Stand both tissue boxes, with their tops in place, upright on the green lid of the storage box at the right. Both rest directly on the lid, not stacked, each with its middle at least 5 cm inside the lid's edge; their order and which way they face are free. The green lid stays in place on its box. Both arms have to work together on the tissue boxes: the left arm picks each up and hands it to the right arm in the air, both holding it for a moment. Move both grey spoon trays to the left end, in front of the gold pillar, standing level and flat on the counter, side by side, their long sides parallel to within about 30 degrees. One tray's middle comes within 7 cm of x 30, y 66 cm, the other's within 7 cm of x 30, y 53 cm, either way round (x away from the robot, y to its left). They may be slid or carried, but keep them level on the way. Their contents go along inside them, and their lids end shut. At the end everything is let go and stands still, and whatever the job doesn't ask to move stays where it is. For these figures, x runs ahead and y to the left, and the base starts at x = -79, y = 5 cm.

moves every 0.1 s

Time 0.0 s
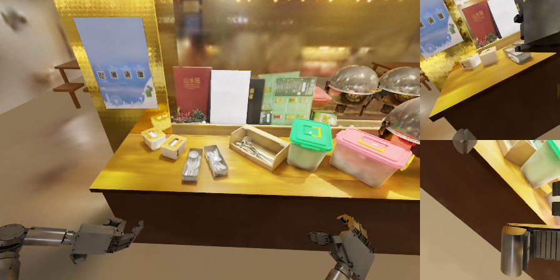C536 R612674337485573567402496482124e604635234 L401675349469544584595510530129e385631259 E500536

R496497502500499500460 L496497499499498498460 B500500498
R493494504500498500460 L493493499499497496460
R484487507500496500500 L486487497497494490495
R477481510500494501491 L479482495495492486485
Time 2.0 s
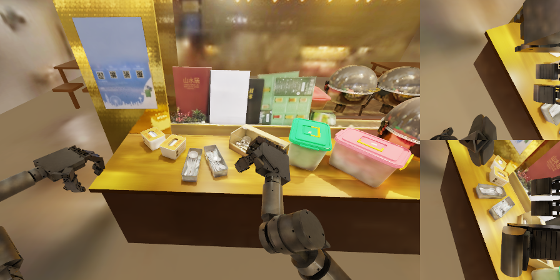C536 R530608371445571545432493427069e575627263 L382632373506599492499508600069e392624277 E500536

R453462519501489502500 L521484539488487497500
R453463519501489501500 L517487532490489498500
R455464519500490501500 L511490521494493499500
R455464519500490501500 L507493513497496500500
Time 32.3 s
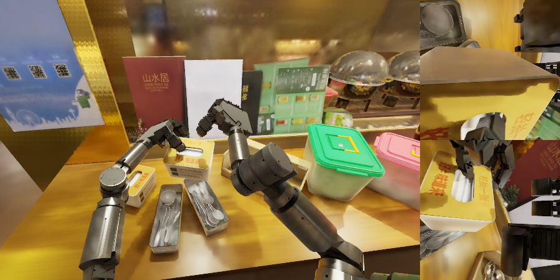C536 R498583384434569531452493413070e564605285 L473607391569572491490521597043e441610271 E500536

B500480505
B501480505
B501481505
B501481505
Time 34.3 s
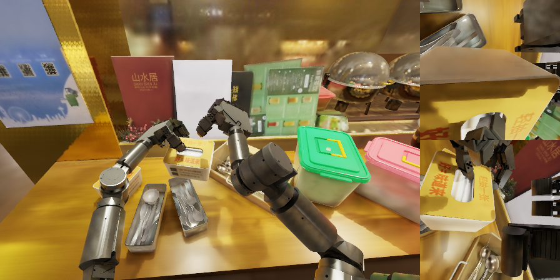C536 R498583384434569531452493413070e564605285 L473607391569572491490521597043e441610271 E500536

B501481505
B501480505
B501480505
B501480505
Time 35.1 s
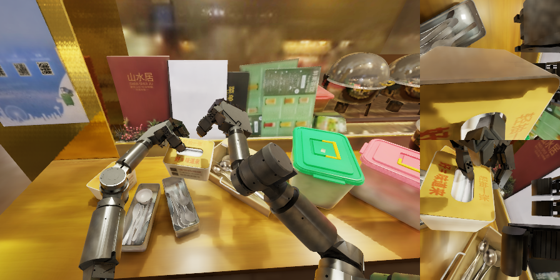C536 R498583384434569531452493413070e564605285 L473607391569572491490521597043e441610271 E500536

B501480505
B501481505
B501481505
B501481504
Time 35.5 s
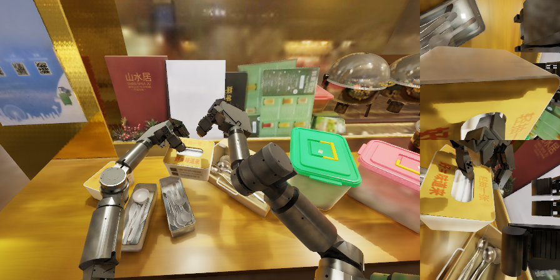C536 R498583384434569531452493413070e564605285 L473607391569572491490521597043e441610271 E500536

B500480504
B500480504
B500480505
B501480505
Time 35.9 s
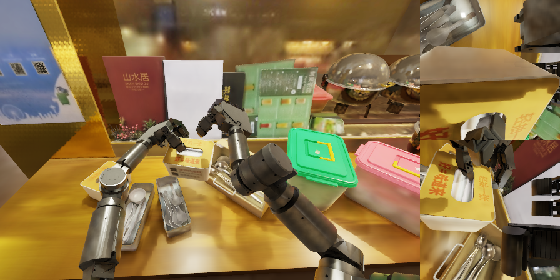C536 R498583384434569531452493413070e563605285 L473607391569572491490521597043e441610271 E500536

B501480505
B501485503
B500490502
B500495501
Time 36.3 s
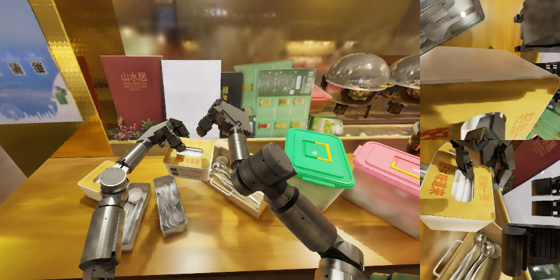C536 R498583384434569531452493413070e563605285 L473607391569572491490521597043e441610271 E500536

hold
hold
hold
R499503501500499501500
R498506501500499502500
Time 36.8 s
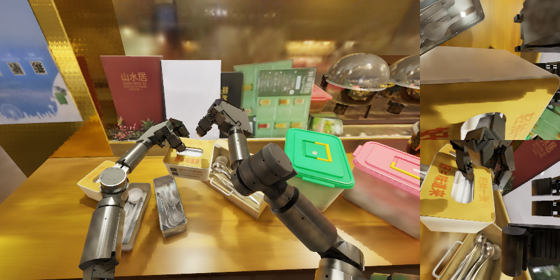C536 R497583384433568530453492412070e564605285 L473607391569572491490521597043e441610271 E500536

R495514501500500505500
R493519502500500508500e506504501
R491526503499499510500e507505501
R490531504500499512500
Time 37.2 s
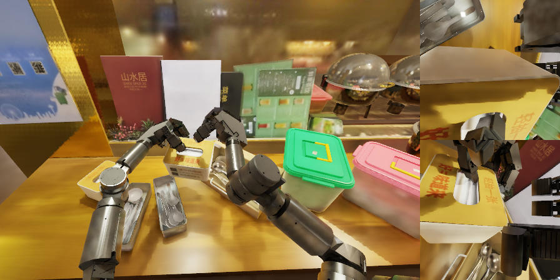C536 R494592385424557529455486412070e565607284 L473607391569572491490521597043e441610271 E500536

R490532503500499511500
R492529503499499508500
R493524504499499506500
R495521504499500504500e502496505
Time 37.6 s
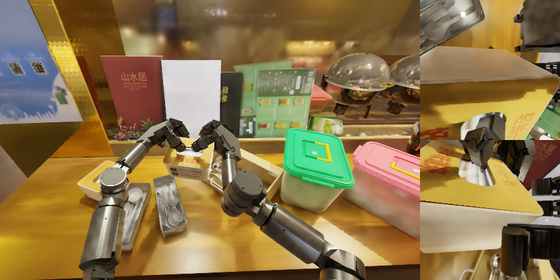C536 R491603387417548528458479411070e564609282 L473607391568572491490521597043e441610271 E500536

R498516503498500501500e503495507
R499513503
R499510503
R500508502
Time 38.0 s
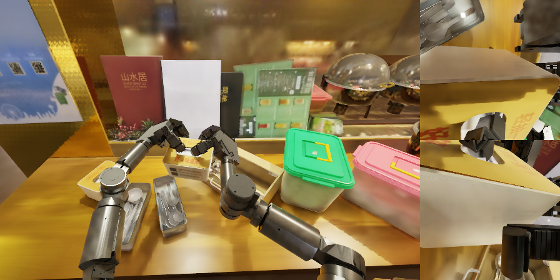C536 R490608388416547527459478412071e564607284 L473608391568573492490521597043e441610271 E500536

R500504501499500500460
R500503501499500500460
R500502500500500500473
R500501500500500500472e503498504
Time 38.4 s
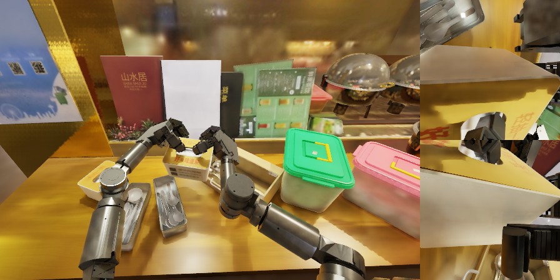C536 R490608388416547527459477412047e564607284 L473608391568573492490521597043e441610271 E500536

R500501500500500499472e503498504
R501501500500500499472
hold
hold
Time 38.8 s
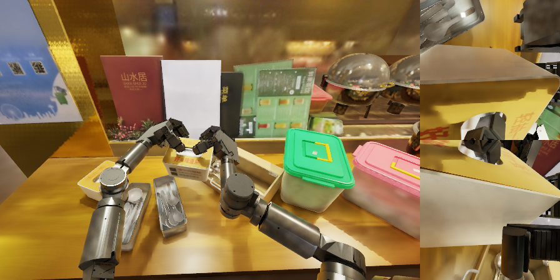C536 R490608388416547527459477412047e565607285 L473608391568572492490521597043e441610271 E500536

hold
hold
hold
hold
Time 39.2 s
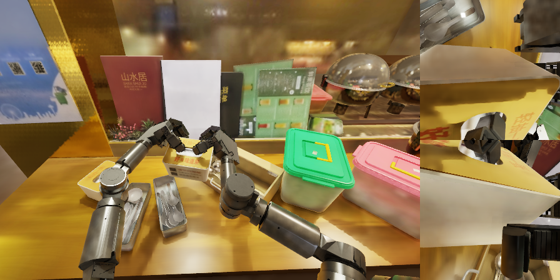C536 R490608388416547527459477412047e565607285 L473608391568573492490521597043e441610271 E500536

L500500500500500500534
L500500500500500500533
L500501500500500500532
hold
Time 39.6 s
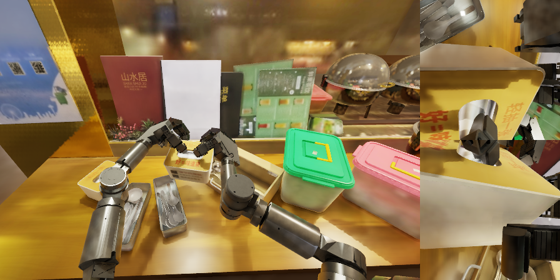C536 R491610388417549527458477412047e565607285 L473607391569572492490521597065e441610272 E500536

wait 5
L499499500
hold
L499496498501500499500
L499492496502500499500e496505498
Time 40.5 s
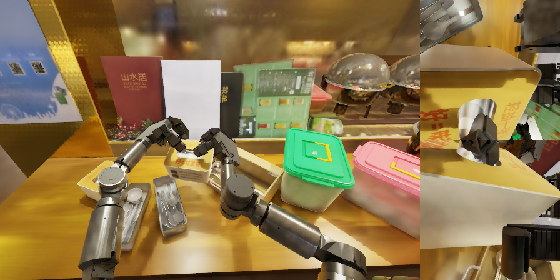C536 R491610388417549527458477412047e565607285 L472605391570571493490519598065e441610271 E500536

R501500500 L495482496505500499500e494506499
R503499500 L492476495507500500500
R511496500 L484473498507498498505
R517493500499501500490 L477474502507496498505
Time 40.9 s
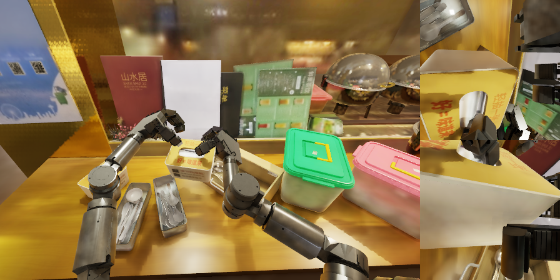C536 R493608388417549527458477412047e568609285 L468595389571570500489510599068e439612271 E500536

R528489500 L467484510506492498500
R537487500499502500490 L459492515504488497500
R546483500500503500490 L450507519500484497500
R551480500499503501490 L446519522497481497500
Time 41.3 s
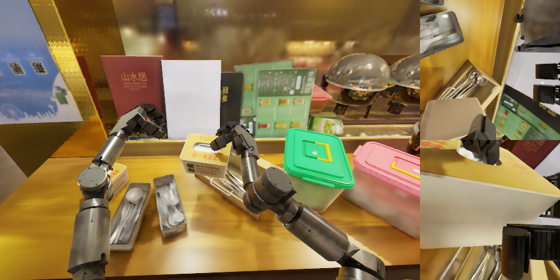C536 R509601387418549529456476413047e579614285 L449594396572567517470508595069e436614272 E500536

R556479500 L443525519496480497500
R558478500499502500490 L442527516496480498500
R559478500500503499490 L441529512496480498500
R560478499500503500490 L441529508496480498500
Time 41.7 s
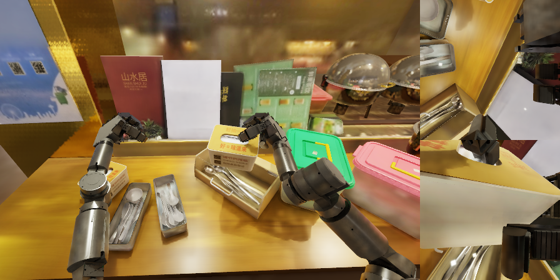C536 R534592387419550531452475416047e596616285 L425605403567566534444515581069e435614273 E500536

R561483499499503500490 L440529502495479499500
R561487500499503500490 L440529498495479500500
R562493500499503500490 L441529493496480500500
R564497500499503499490 L441529490496480500500
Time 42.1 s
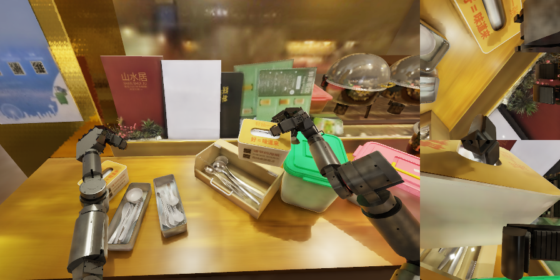C536 R560588387421550534448474418047e615614283 L399618402555569548422520560069e434615274 E500536

R565501499499503499490 L442529485495479500500
R564503499499503499490 L443528481495479501500e490506501
R564504499499503499490 L446526477496480502500e488508500
R565504499500503499490 L448525474497480501500
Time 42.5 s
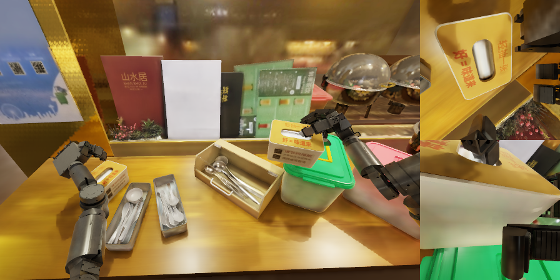C536 R587589387422551537445473421047e635609275 L375629394537573558408522532069e431616275 E500536

R563504499500503499490 L457521476496484502500
R561503500499503499490 L466517479497487501500
R551503500e538472480 L478511486498491501500
R542502499499502499490e532472483 L486507491498494501500
